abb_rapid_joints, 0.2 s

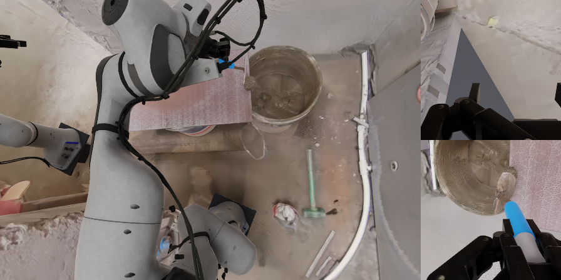R joints -10 -21 32 -117 -10 111 -2, 487 -310 581, 32 -24 -92, -36 86 -35, 23. L joints 4 -63 7 -161 2 127 7, 350 529 515, 48 -1 -88, 0 100 -1, 89. Camera 216 -520 1168, 7 24 -97, 38 -90 -20
T_ROB_R: MoveAbsJ [-9.5,-21.5,31.7,-117.4,-9.7,111.1,-1.6], vmax, fine, tool0;
T_ROB_R: g_MoveTo 22.6;
T_ROB_L: MoveAbsJ [4.0,-62.9,7.3,-161.5,2.2,127.2,6.8], vmax, fine, tool0;
T_ROB_L: g_MoveTo 88.6;

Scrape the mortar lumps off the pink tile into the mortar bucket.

T_ROB_R: MoveAbsJ [-10.7,-23.6,27.2,-119.9,-8.7,113.6,-5.5], vmax, fine, tool0;
T_ROB_R: g_MoveTo 0.2;
T_ROB_L: g_MoveTo 88.7;
